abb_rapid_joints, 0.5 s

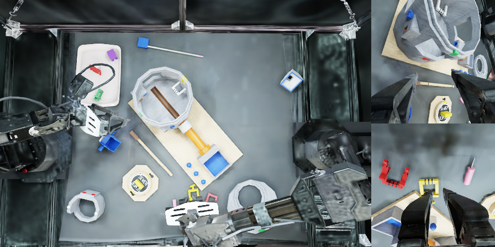R joints 23 32 -6 -8 66 -70, -158 -23 31, 14 1 -99, -12 99 0, 15. L joints 24 -33 61 -29 16 -20, 93 178 150, 16 -73 -67, -42 -67 62, 52. Camera 7 6 846, 10 -2 -99, 0 -100 2
T_ROB_R: MoveAbsJ [23.2,31.6,-6.1,-7.9,66.1,-70.0], vmax, fine, tool0;
T_ROB_R: g_MoveTo 15.0;
T_ROB_L: MoveAbsJ [24.3,-33.5,61.0,-29.3,15.8,-20.5], vmax, fine, tool0;
T_ROB_L: g_MoveTo 52.5;

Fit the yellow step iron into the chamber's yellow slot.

T_ROB_R: MoveAbsJ [22.8,32.9,-5.4,-8.2,64.3,-69.8], vmax, fine, tool0;
T_ROB_R: g_MoveTo 14.6;
T_ROB_L: g_MoveTo 52.8;
